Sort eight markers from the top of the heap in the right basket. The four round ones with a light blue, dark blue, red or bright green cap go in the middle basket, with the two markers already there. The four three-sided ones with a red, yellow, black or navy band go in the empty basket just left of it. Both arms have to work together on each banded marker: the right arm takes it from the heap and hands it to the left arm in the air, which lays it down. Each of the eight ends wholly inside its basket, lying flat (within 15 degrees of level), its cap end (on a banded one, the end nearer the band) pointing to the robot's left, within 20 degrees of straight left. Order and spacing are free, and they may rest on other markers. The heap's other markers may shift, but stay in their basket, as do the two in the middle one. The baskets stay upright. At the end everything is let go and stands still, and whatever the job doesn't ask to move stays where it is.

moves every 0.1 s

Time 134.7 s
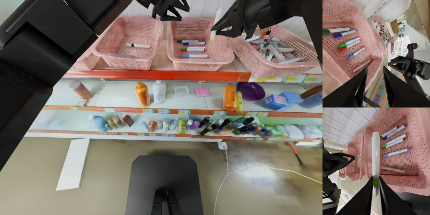C561 R541542344448563558573567492013e621537280 L521536360587549507546423456037e423529305

R474510496499497509490 L516501491496501496500
R484503498500498507490 L513498492497501497500
R488500501502500508490 L513499494497499497500
R486505499500500508490 L515499492497500496500e511518501
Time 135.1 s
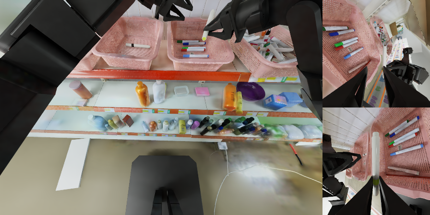C561 R535542344442557559567574494013e617545281 L523535359588547508546421460037e424531306

R483509497498498507490 L514501491497502496500e513521501
R485504498500499506490e485523502 L514503492497501496500
R488504499500500506490e485523501 L511503495497500498500
R486506498499499506490 L511499494498501497500
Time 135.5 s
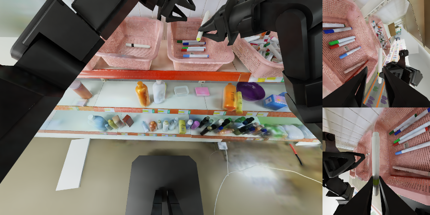C561 R531542344439552559562578496013e613551282 L525535358589545507544418463037e426535306

R488506498499499505490 L512500494498500497500
R492504499499499504490 L511501494498501497500
R495505499499500503490 L510503494498502498500e509512500
R497506499 L508503496
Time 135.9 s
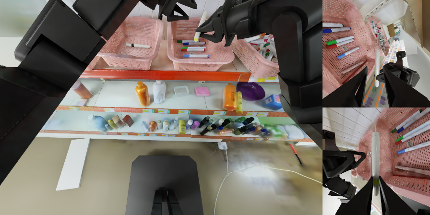C561 R530542344437550559560580496013e611554282 L526534357590543507543417464037e427536306

R496506498 L509503496
R495505498 L508503496
R495505499 L506503497
R497504499 L503502498
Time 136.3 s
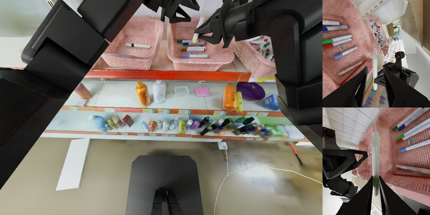C561 R529543344436550558559580496013e610555282 L528535356590543506542416464037e428537306

R500502500
hold
hold
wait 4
L508504501
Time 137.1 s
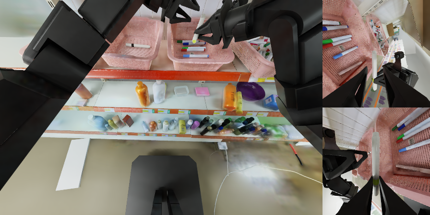C561 R529543344436550558559581496013e610555282 L528535356590542506542416464037e429538306

L515509502500499499500
L520513503
L517516504
L512513507499497501500
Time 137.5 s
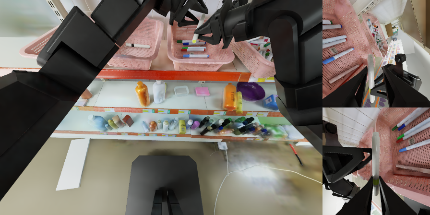C561 R529543344436550558559581496013e610555282 L536536356591540506539416463037e434540307

L511513507499498502500
L507511504
L502509504
L497507505499498501463
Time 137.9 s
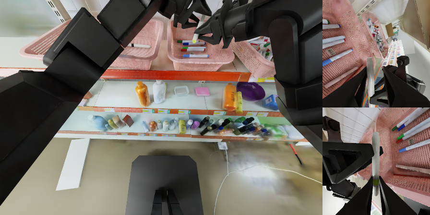C561 R529543344436549559559581496013e610555282 L539538356591541507540416464030e436540307

L496507505499498501463
R499502500 L498504503499500501478
R499502500 L498501502500500501487
R499502500 L498501502500500501487
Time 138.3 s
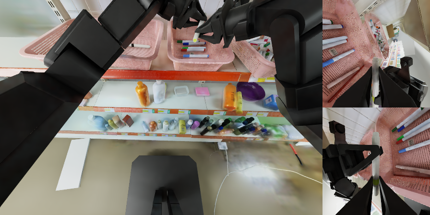C561 R529543344436549559559581496013e610556282 L538540357591541507541416465014e436541307

R499502499 L499501501500500501487
R499501499500499500519 L498501501
R499501500500499500519
R500500500500500500516
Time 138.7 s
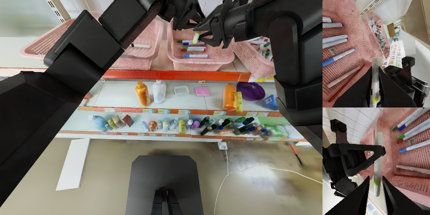C561 R529543344436549559559581496030e610556282 L538541357590542507542416465014e436541307

L499496502
L499496502
L499497502
L499499501
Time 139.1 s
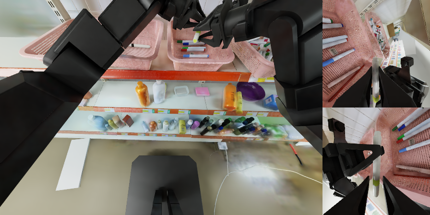C561 R529543344436549559559581496031e611555281 L539540357591542507541416465014e436540307

R509493493
R517486485
R527485487503497495495 L487503504504503503490
R537488494506494490495 L474505507508506507490
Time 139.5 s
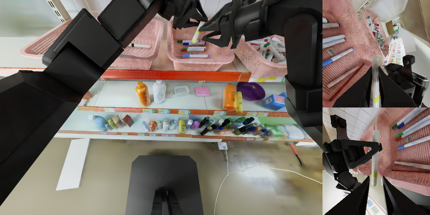C561 R533541339434551555561579500028e615553278 L537540356590543503540418459014e435540307

R540495502506494486500 L460509516511505511490
R536498507507494486500e530469480 L457510517511505512490e479490496
R525500509504497490500e516483488 L471510513507502508490e488496497
R525503508503497491500 L474508510506503506490
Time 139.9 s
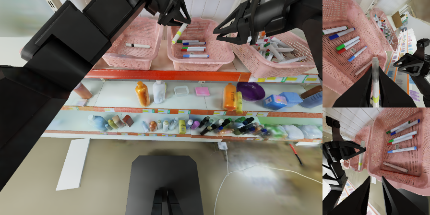C561 R543542339436557551572568513026e626543271 L525542359585553502545430444014e429536306

R528500508506493488500 L467509510510507510490
R531499509504499490500 L469508513507502508490
R531498511504499490500 L468507514507501508490
R528499508506493487500 L466510510510507510490
